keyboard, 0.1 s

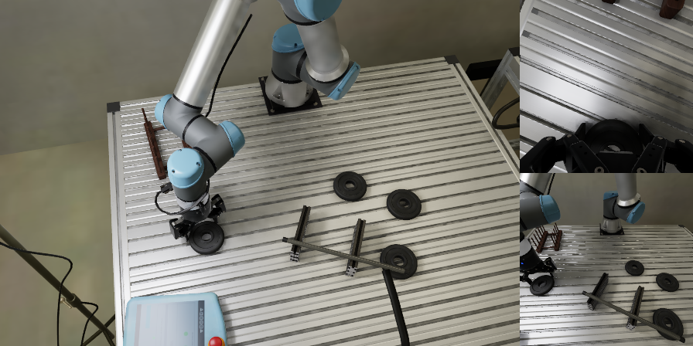R -159 1123 553, 0 100 0, 83 0 55, 85. Camera 1126, 0 84 55, 100 0 0

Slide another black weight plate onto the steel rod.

> d1 r12 e1 x9
